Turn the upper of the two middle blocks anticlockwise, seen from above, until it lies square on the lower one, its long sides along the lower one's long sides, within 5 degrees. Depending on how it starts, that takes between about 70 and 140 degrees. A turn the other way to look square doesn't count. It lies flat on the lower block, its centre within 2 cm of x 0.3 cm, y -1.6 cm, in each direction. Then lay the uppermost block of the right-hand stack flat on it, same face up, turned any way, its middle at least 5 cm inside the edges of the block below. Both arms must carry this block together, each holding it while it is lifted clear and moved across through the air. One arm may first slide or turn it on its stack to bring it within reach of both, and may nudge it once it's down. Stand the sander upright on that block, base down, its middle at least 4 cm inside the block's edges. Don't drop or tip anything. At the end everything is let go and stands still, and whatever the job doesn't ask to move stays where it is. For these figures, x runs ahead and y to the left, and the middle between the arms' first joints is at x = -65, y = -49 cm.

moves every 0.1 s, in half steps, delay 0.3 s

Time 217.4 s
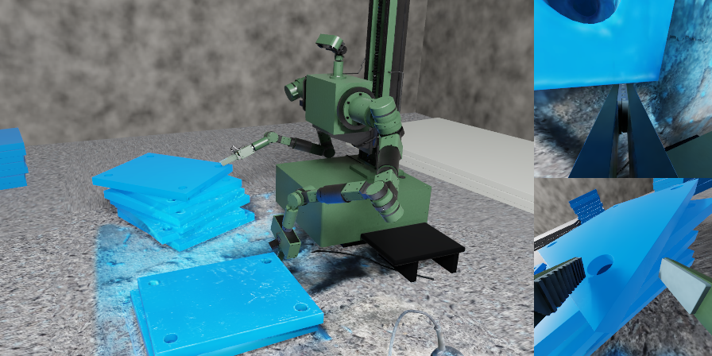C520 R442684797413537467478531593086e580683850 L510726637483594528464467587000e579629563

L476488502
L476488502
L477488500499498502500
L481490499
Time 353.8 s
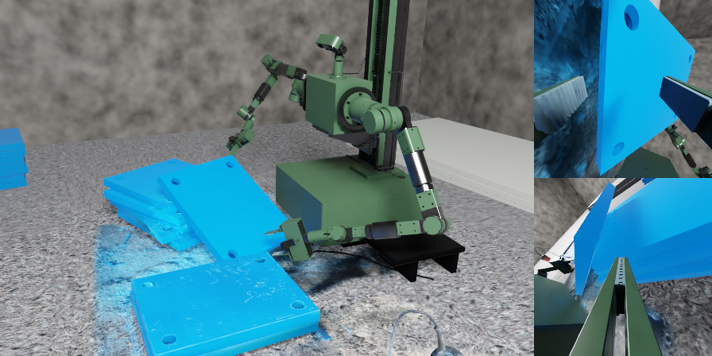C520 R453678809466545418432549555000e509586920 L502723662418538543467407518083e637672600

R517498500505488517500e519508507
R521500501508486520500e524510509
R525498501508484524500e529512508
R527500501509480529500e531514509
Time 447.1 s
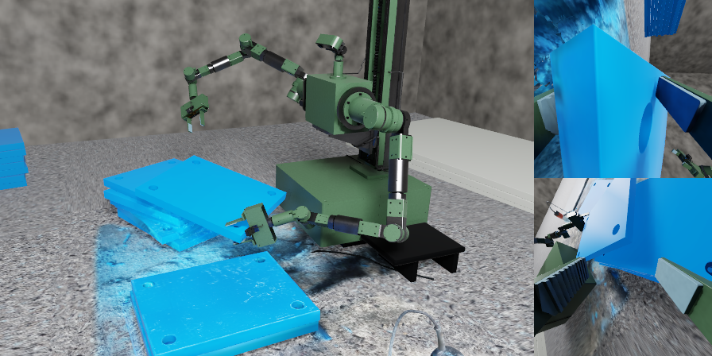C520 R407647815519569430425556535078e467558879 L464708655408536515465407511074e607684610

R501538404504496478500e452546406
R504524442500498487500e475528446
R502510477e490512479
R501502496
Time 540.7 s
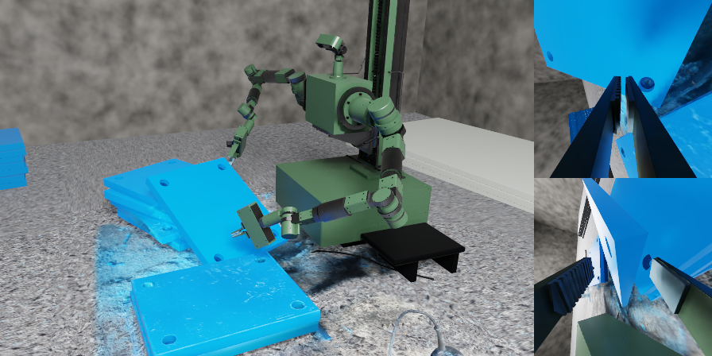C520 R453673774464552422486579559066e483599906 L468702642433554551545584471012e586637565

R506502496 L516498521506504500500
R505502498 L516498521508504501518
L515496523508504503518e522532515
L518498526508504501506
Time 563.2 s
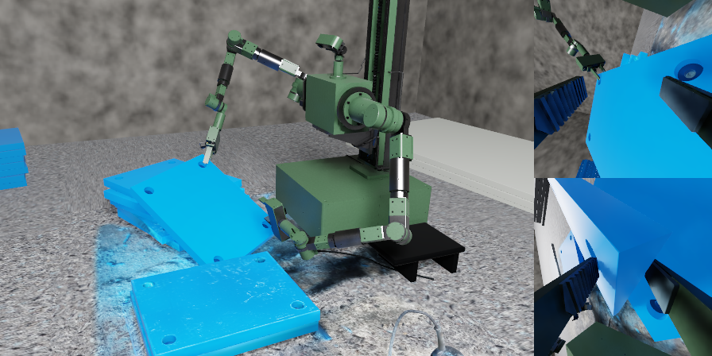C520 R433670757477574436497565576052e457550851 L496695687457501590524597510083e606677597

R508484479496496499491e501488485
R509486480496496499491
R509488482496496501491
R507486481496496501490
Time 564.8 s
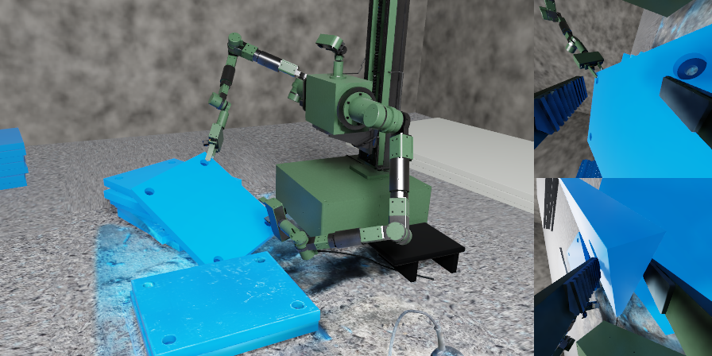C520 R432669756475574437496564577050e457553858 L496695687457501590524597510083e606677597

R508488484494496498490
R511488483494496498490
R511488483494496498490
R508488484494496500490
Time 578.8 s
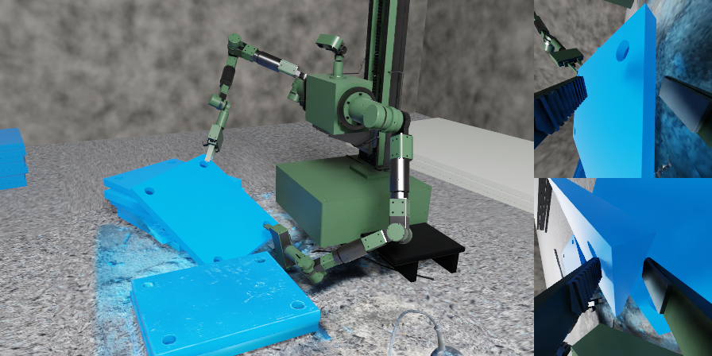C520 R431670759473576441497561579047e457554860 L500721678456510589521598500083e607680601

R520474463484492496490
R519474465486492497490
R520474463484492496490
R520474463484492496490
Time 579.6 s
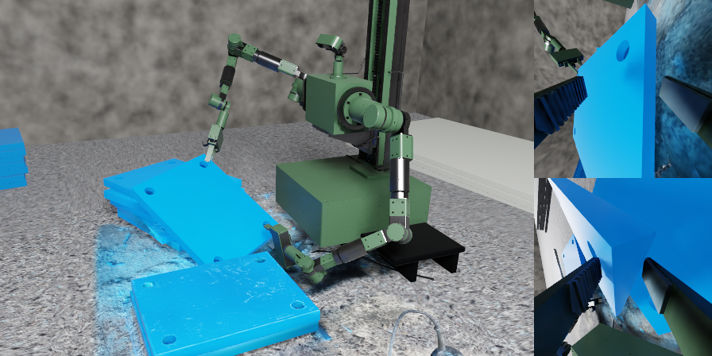C520 R431670759473576441497561579047e457555860 L500721678456510589521598500083e607680601

R519476465484492496490
R520474463484490496490
R520474463486492497490
R522474463484492496490
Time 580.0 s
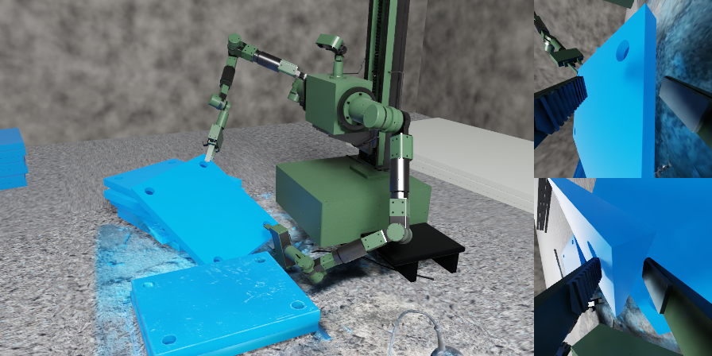C520 R431670759473576441497561579047e457555860 L500721678456510589521598500083e607680601

R519474465484492496490
R521472461484490496490
R523474461484490496490
R520474463484492498490e499504502
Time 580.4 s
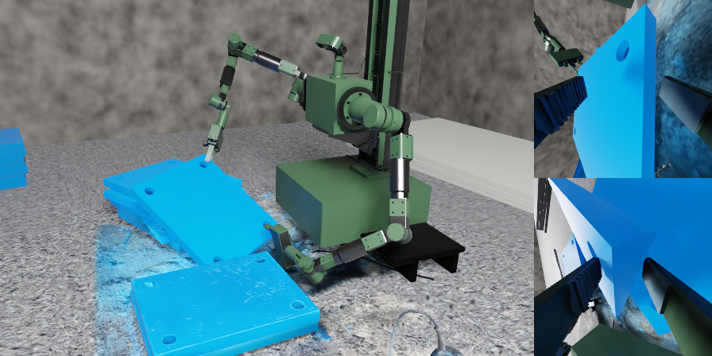C520 R431670759473576441497561579047e457555860 L500721678456510589521598500083e607680601

R520474463484492498490
R522474463486490497490
R524476464487490495490
R524476464486490497490e499504504
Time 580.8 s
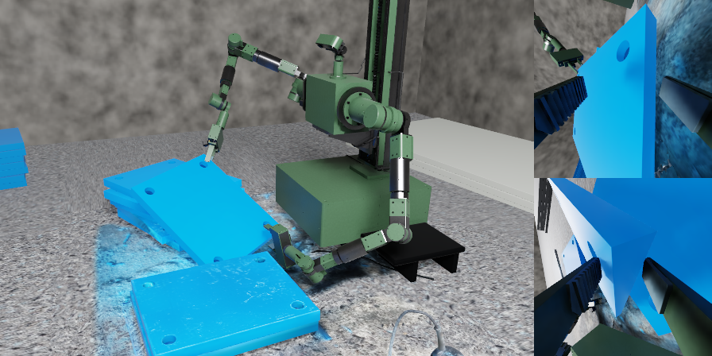C520 R430670759473575440497561579047e457554859 L500721678456510589521598500083e607680601

R524474464484490496490e498508510
R523476466486490497490
R522474463484490496490
R519476465486490497490
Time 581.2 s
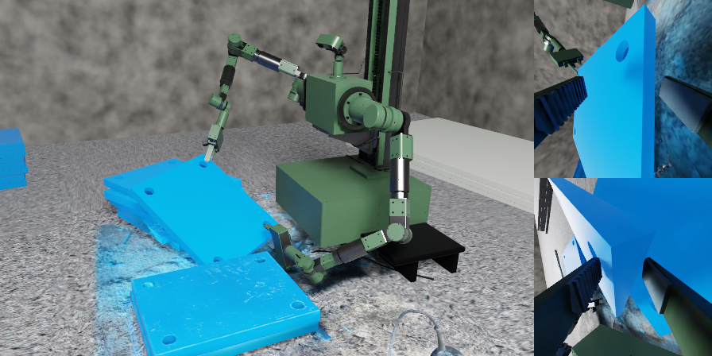C520 R430670759473576441498561579047e457554859 L500721678456510589521598500083e607680601

R522474463486490497490
R522474463486492497490
R522476463486492497490e499506504
R519476465486490497490
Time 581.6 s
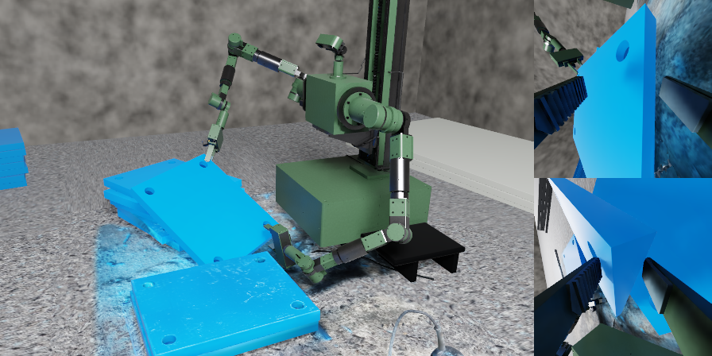C520 R430670759473576441498561579047e457554859 L500721678456510589521598500083e607680601

R519476466486490497490
R522476463484490498490e499506504
R522476463484492498490e499510508
R522476463486492497490
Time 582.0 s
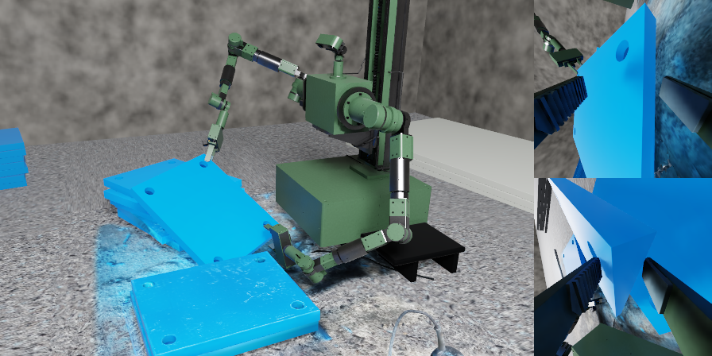C520 R431670759474576441498561579047e457554859 L500721678456510589521598500083e607680601

R522474463487490495490
R524474464487490495490
R524476464486490497490e498510510
R523478466486490497490e498514512
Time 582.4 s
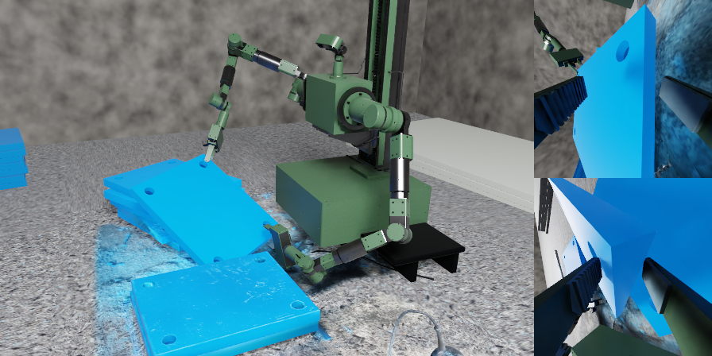C520 R430670758473576441498561579047e457554859 L500721678456510589521598500083e607680601

R521476465484492496490
R522474463484490496490
R521476465486490497490e500496494
R522474463486490497490
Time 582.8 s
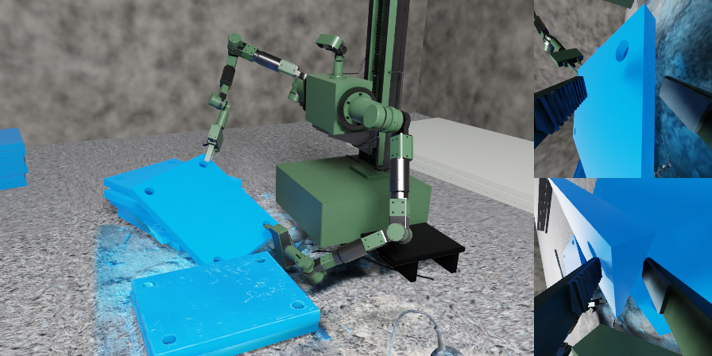C520 R430670759473576441497561579047e457554860 L500721678456510589521598500083e607680601

R519476465486492497490
R520474463484492498490
R519476465484492498490
R519476465486492497490e501492492
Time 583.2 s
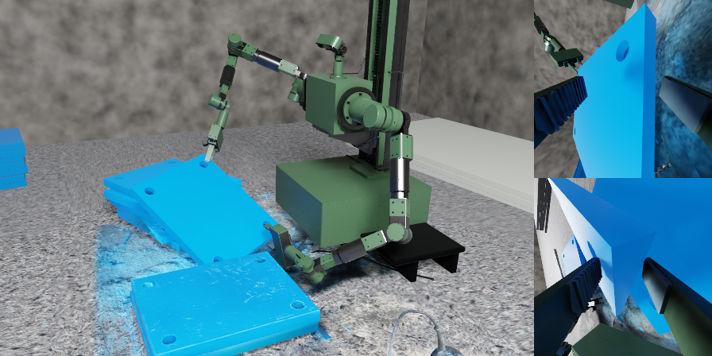C520 R431670759474576441498561579047e457554860 L500721678456510589521598500083e607680601

R522474463486490497490e501486485
R522474463486490497490
R522474463484490496490
R522474463484490496490
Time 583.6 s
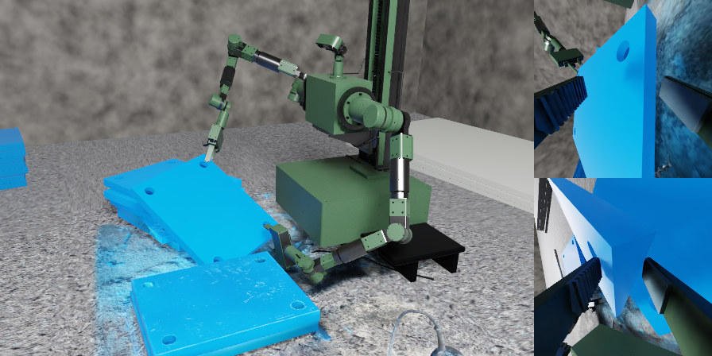C520 R430670759473576441497561579047e457555860 L500721678456510589521598500083e607680601

R520474463484490496490
R520474463484492496490
R522474463484492496490e499506504
R521474465486492497490
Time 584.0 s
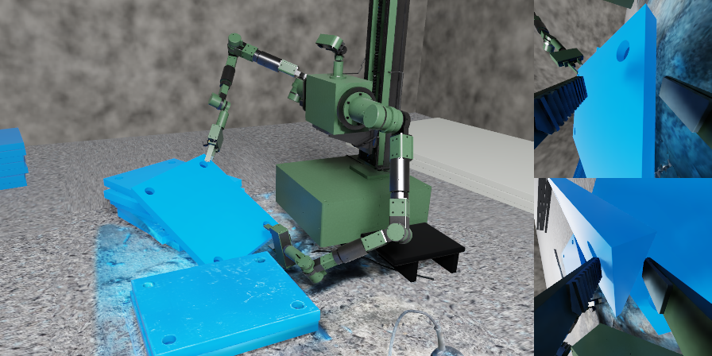C520 R431670759474576441497561579047e457554859 L500721678456510589521598500083e607680601

R520474463486492497490
R519476465486492497490
R519476465486492497490
R519476465484490496490
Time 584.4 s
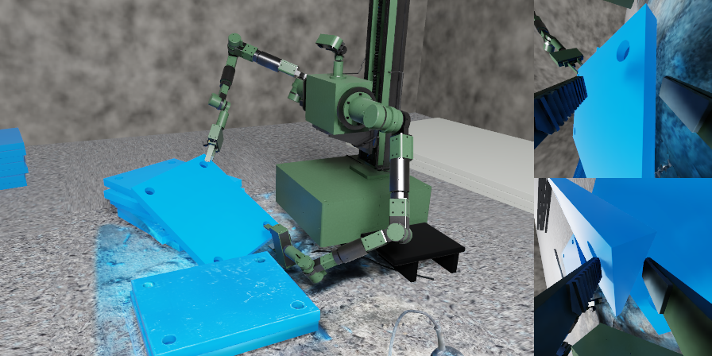C520 R431670759473576441498561579047e457554859 L500721678456510589521598500083e607680601

R518478464484490498490
R518478462484490498490e496516511
R519480465484490498490
R518482464483490500490
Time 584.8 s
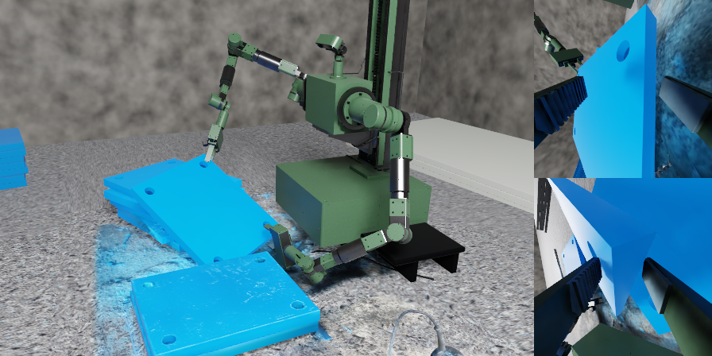C520 R430671759473576440497561579047e457555860 L500721678456510589521598500083e607680601

R517486466483490500490
R518486468481490499490
R519482465484490498518
R500500500500500500518
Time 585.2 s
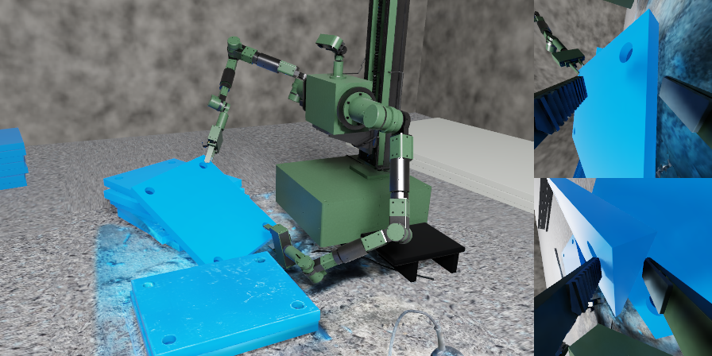C520 R430672759473575440495562579047e456559863 L500721678456510589521598500083e607680601

R500500500500500500505
R512490485
R504498495
R503498497
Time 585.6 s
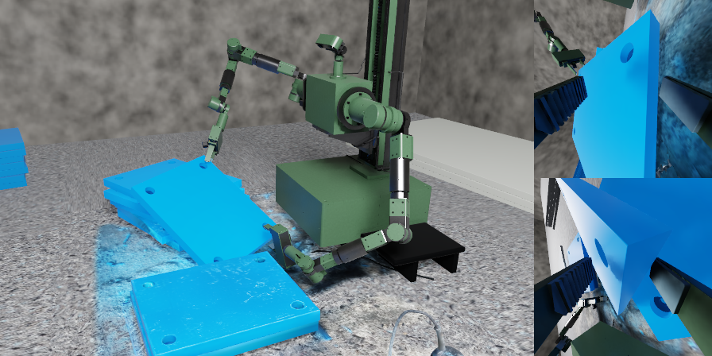C520 R430671757474572436493565576065e456561865 L500721678456510589521598500083e607680601

R501498496
R502498494
R503498497
R501498496
R501498496
R501498496
R504494501498500499504
R505490504
R505486508
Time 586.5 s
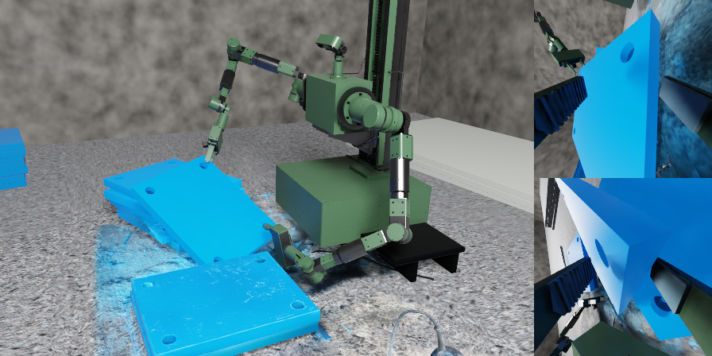C520 R431671757475572436493565576066e457560865 L500721678456510589521598500083e607680601

R505484510
R504480512
R504480518
R502488511
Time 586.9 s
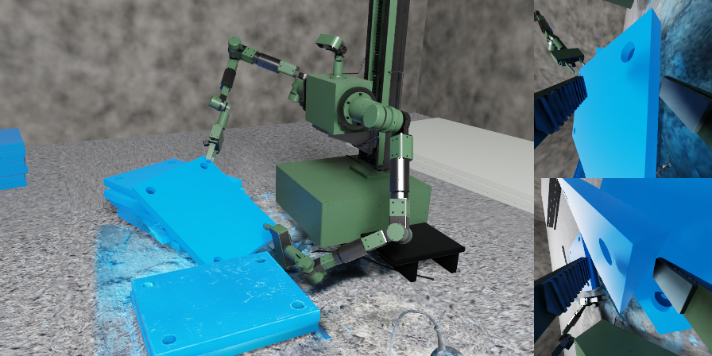C520 R433668758476571434493566575072e458558866 L500721678456510589521598500083e607680601

R498498506499502504500
R496502505497504508500
R496504511493510512500
R496504511488514515500
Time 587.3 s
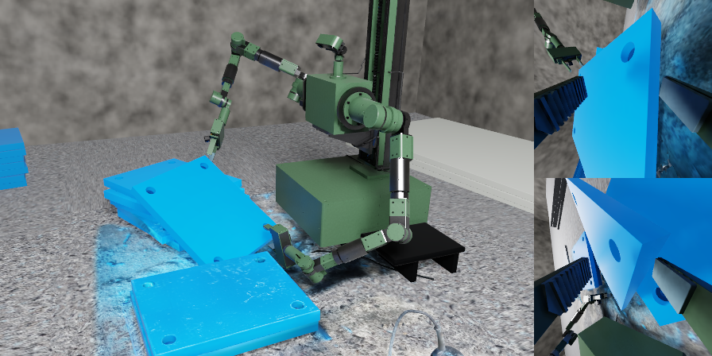C520 R433664759475570433491567574071e461558870 L500721678456510589521598500083e607680601

R495506513492510510500
R497506514494508511500
R497502509491510514500
R496506511491510514500
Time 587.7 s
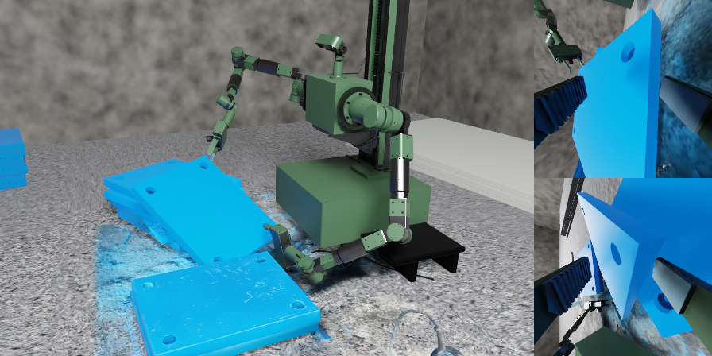C520 R433665761464564432490570571071e462577883 L500721678456510589521598500083e607680601

R497506509494508511500
R498506510495508509500
R497504509491510512500
R498506510491510514500
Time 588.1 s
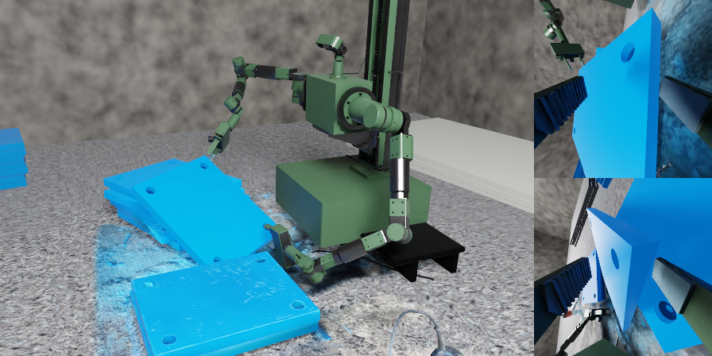C520 R432664762454555430487574566071e465590889 L500721678456510589521598500083e607680601

R498508510494508511500
R499506508494508511500
R497504509493510512500
R498506510491510512500
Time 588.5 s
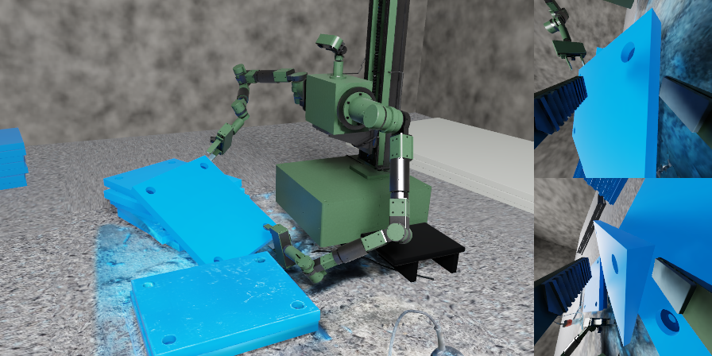C520 R431665764445546430484576563071e467599892 L500721678456510589521598500083e607680601

R499506508492508510500
R500506506495506507500
R501504504
R502504501
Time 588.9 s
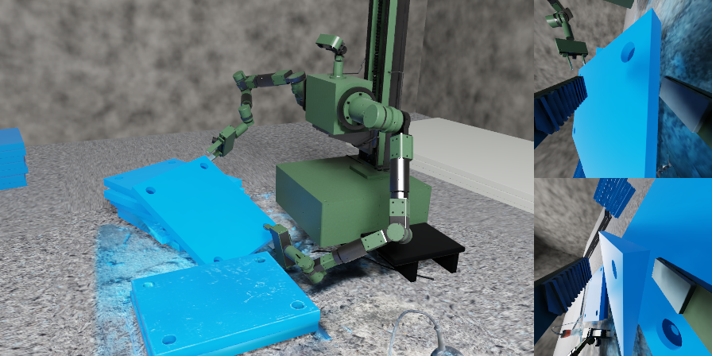C520 R430665765437536431481579559071e468606892 L500721678456510589521598500083e607680601

hold
hold
hold
R496504499
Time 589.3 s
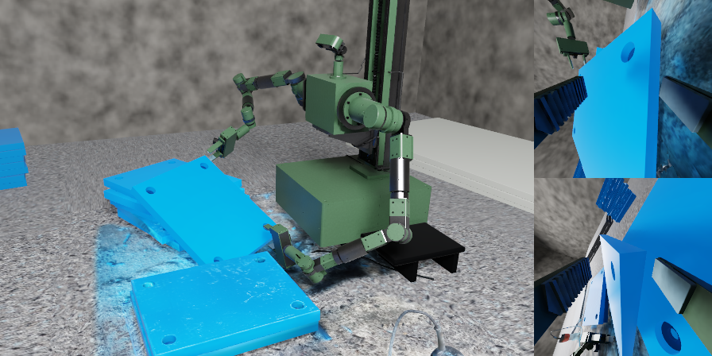C520 R430665766435535432481579558071e468609892 L500721678456510589521598500083e607680601

R495504496
R493506489
R488510485
R487510483
R487508483
R488508485
R491508488e498516493
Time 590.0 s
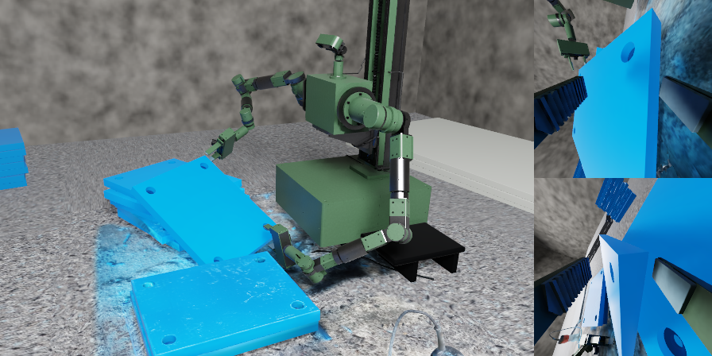C520 R428667763435535432481579558071e467611890 L500721678456510589521598500083e607680601

R496504492e503514499
R496506492
R493506491
R493506491
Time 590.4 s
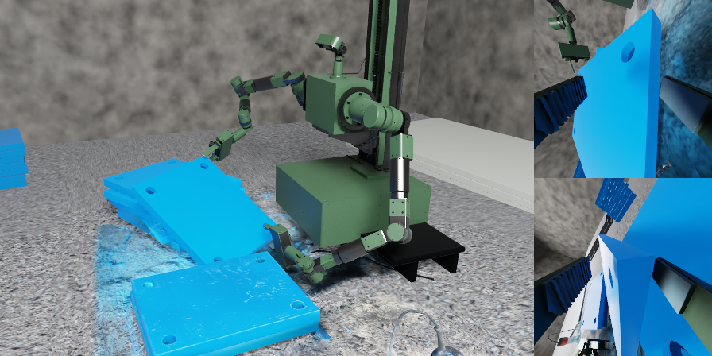C520 R426668761435535432481579558071e465613888 L500721678456510589521598500083e607680601

R495504492
R495504492
R494504493
R496504494
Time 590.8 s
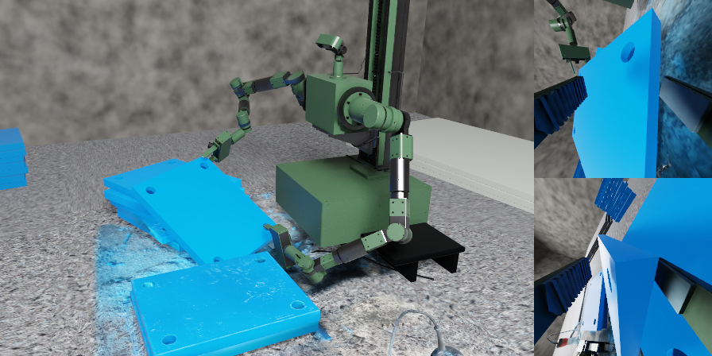C520 R425669759435535432482579558071e465614887 L500721678456510589521598500083e607680601

R498502495
R497502497
R496504494e502508501
R496504494
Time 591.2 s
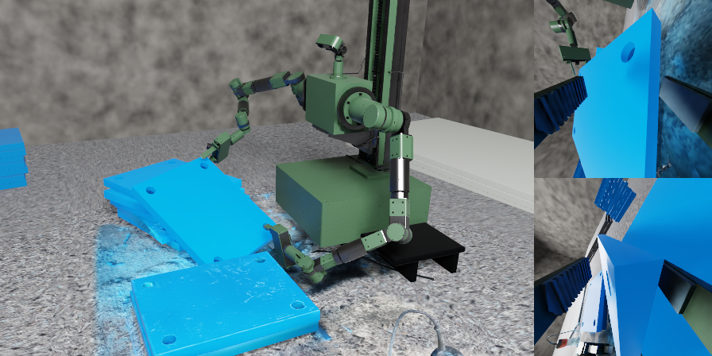C520 R424669758435535432481579558071e464615885 L500721678456510589521598500083e607680601

R496506494
R496504494
R496502494
R496504494
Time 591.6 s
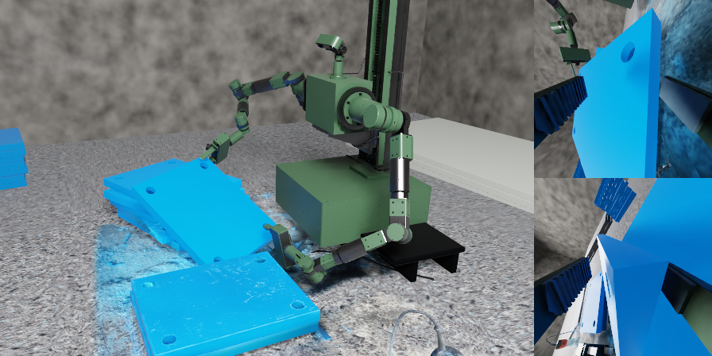C520 R423670757435535432481579558071e464616885 L500721678456510589521598500083e607680601

R496504494
R498502495
hold
hold
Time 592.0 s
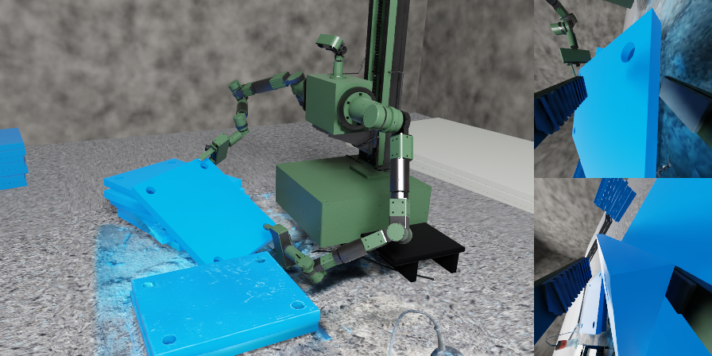C520 R422671756435535432482579558071e463617884 L500721678456510589521598500083e607680601

hold
hold
R500500500500498500460
R500500500500498500460
R502502501501500498460
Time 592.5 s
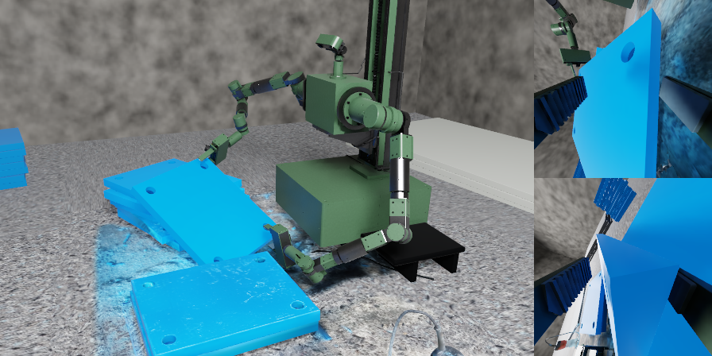C520 R422671755435535432482579558071e463617883 L500721678456510589521598500083e607680601

R500498500500500500460
R500498500500500500460
R500500500500500500460
hold
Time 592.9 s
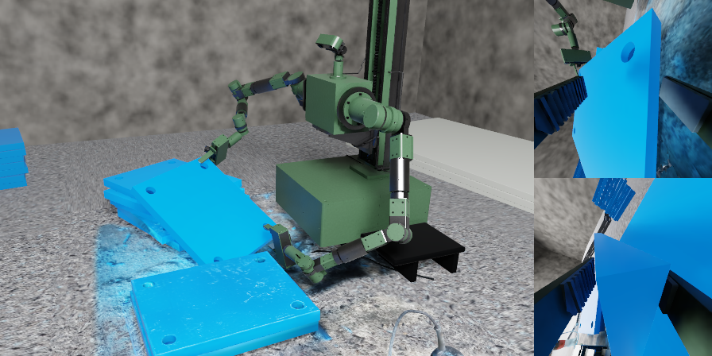C520 R422672756435536433482578559053e463617883 L500721678456510589521598500083e607680601

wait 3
L499500497
R500498500 L498498495
R501498498 L498498493
R501498496 L500498494502498501500
R501496496 L500500494
R501494496 L498498493502498501500
R502494494 L498498493
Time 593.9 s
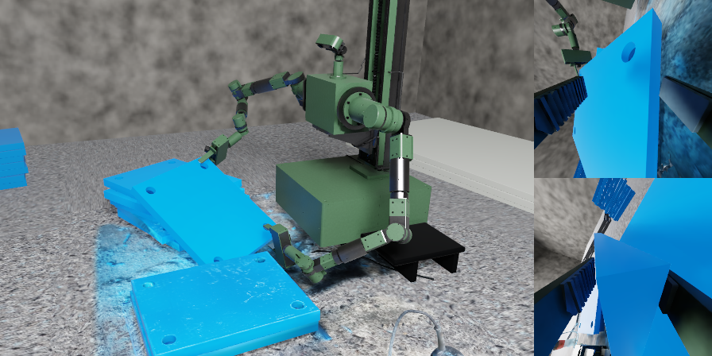C520 R422672756435536433482578560053e463617883 L500721678457509590521598500083e607680601

R503492492 L498500493502500501500
R505492493 L498500493504500501500
R503492492 L498498495
R503490491 L499498496502498501500
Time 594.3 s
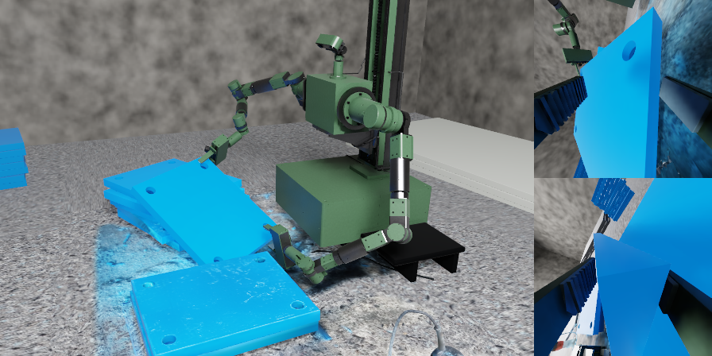C520 R422672756435537434482578561053e462616883 L500721676456508589521598501083e608680602

R506488489 L500498494
R505490491 L498498493502498501500
R505490491499500497490 L498498493
R505488491 L499500496
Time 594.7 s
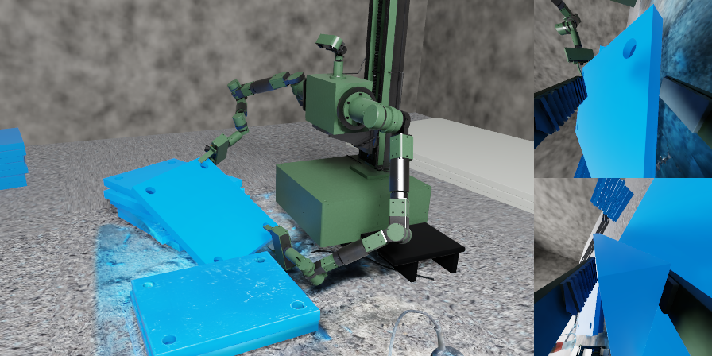C520 R422672756435537434483577561053e462616882 L500721675455507589520598503083e608680602

R506486489
R505488491499500497490
R505488491
R504486489499500497490
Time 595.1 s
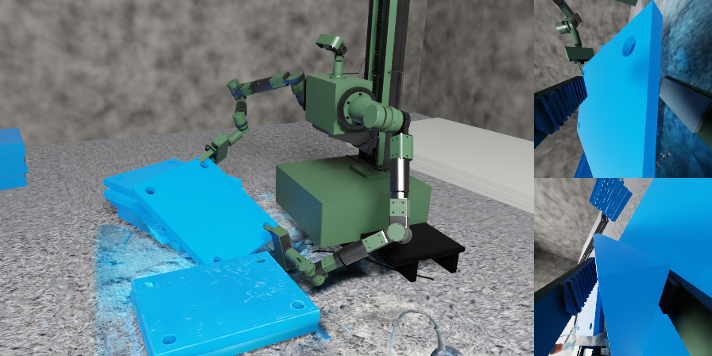C520 R422671755434539435484577562053e461615881 L500720674455506589520598504083e608680602

R504488489
R503488491499500497490
R505490491
R505490491
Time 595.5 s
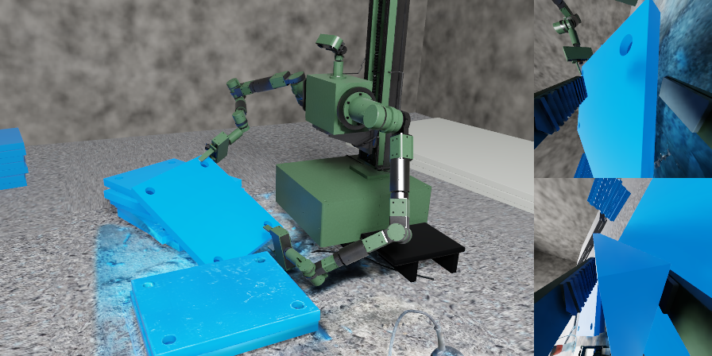C520 R422669755434540436486576563053e460614880 L500720674455506589520598504083e608680602

R505492493
R505494493
R503494492
R503492492
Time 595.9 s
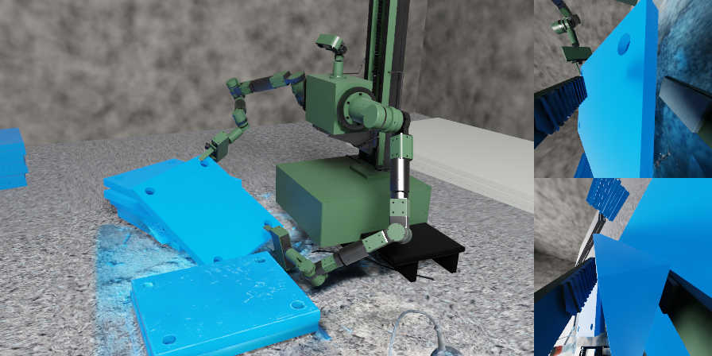C520 R422669755434541437487576564053e459613879 L500720674455506589520598504083e608680602

R503494492
R503494492
R505492493
R505494493
R503494492
R503494492
R503494492
R505494493
R505492493
R503492492
R503494492
R505494493
R505492493499500497490
R503490491
R503488491
R505490491499500497490
R505490491
R505488491499500497490
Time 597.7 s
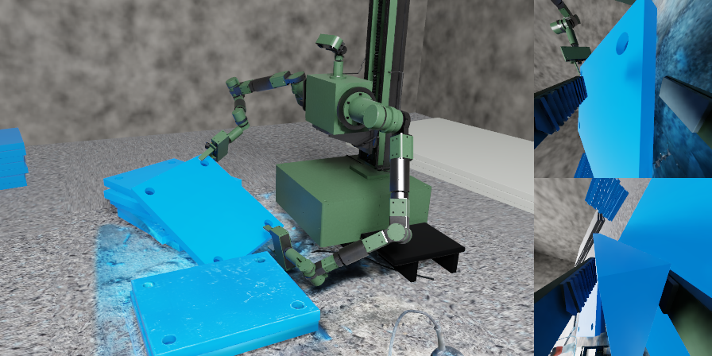C520 R423668754434542438488576564053e459612879 L500720674455506589520598504083e608680602

R505488491
R503486491499502497490
R503488491
R504488489499500497490
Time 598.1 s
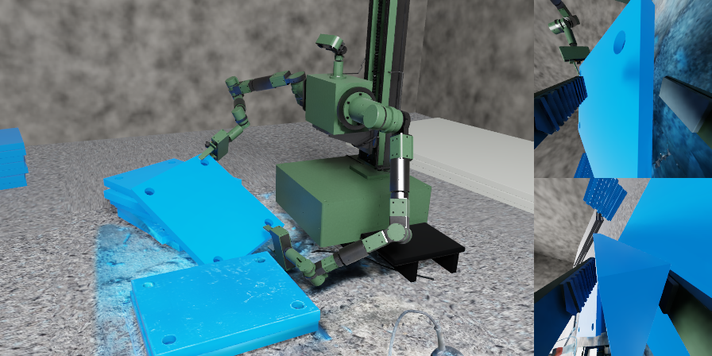C520 R423667754434544439490575565053e458611878 L500720674455506589520598504083e608680602

R503488491499500496490
R503488491
R504488489499500497490
R503488491
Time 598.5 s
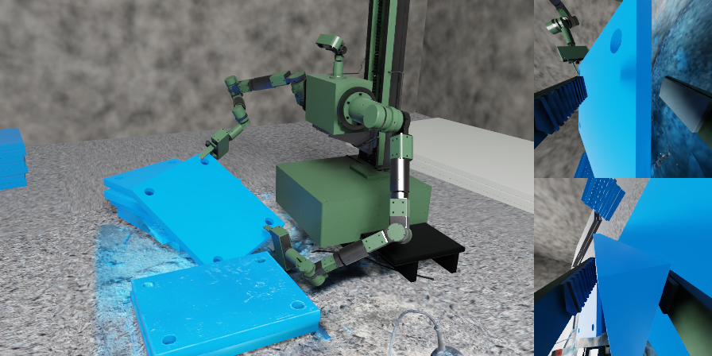C520 R423666753435546440492575566053e457610876 L500720674455506589520598504083e608680602

R503490491499502497490
R503492492
R503492492
R505492493
